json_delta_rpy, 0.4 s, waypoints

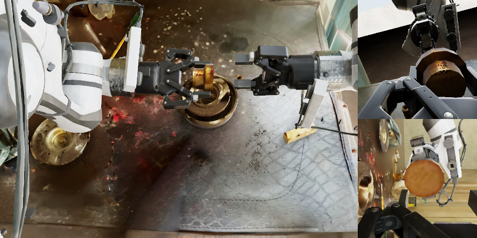R 501 -32 199, 1 100 -1, 0 1 100, 84. L 495 27 182, 1 -100 -7, -97 1 -25, 68. Camera 2 -1 852, 50 11 -86, 6 -99 -10

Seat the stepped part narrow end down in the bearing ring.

{"right": {"position": {"x": 0.0, "y": 0.4, "z": -0.1}, "grip": 0.96}, "left": {"position": {"x": 0.4, "y": -15.4, "z": 19.3}, "rotation": {"roll": -4.2, "pitch": -0.2, "yaw": -1.5}, "grip": 0.31}}
